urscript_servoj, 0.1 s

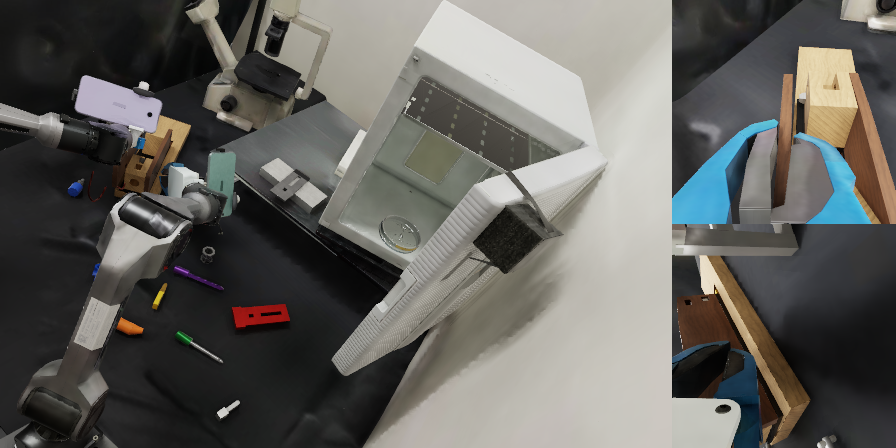R joints 16 121 -78 84 33 118, 515 41 58, 48 66 -57, -33 -47 -82, 0. L joints -37 118 -93 61 67 42, 515 160 94, 71 47 -53, 56 -83 0, 9. Camera -174 -509 867, 74 13 -66, 47 -80 37
servoj([0.2838, 2.1086, -1.3682, 1.4686, 0.5740, 2.0570]) # right
rq_move(255) # right
servoj([-0.6426, 2.0605, -1.6188, 1.0560, 1.1758, 0.7390]) # left
rq_move(240) # left

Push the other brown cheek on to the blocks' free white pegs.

servoj([-0.6531, 2.0810, -1.6116, 1.1040, 1.1695, 0.7026]) # left
rq_move(255) # left
